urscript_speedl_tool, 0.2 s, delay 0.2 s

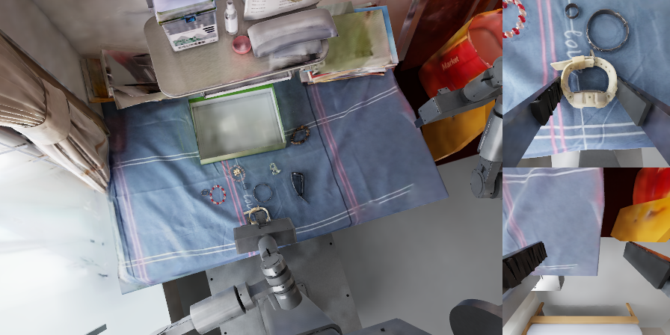R 518 997 345, 1 100 0, 95 -1 30, 96. L 31 1168 76, -8 91 41, 98 0 19, 60. Camera 1198, 0 98 20, 100 0 0

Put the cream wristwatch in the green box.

speedl(in_tool([0.000, 0.000, 0.000, 0.00, 0.00, 0.00]), a=5) # right
rq_move(1) # right
speedl(in_tool([0.012, -0.001, -0.026, -0.02, 0.00, 0.00]), a=5) # left
rq_move(205) # left
